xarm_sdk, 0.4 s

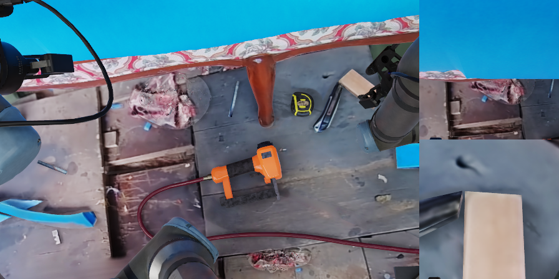R 585 -278 69, 41 28 -87, 69 -72 9, 88. L 381 365 654, 49 0 -87, 1 -100 0, 87. Camera -1 -11 1228, 37 16 -92, -2 -98 -18
right.set_servo_cartesian([585.2, -278.2, 69.0, 174.1, -29.5, 46.4])
right.set_gripper_position(850)
left.set_servo_cartesian([380.5, 364.5, 653.9, 179.7, -29.3, 0.7])
left.set_gripper_position(845)

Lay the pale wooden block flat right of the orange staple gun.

right.set_servo_cartesian([597.5, -259.9, 55.4, 172.5, -29.5, 46.8])
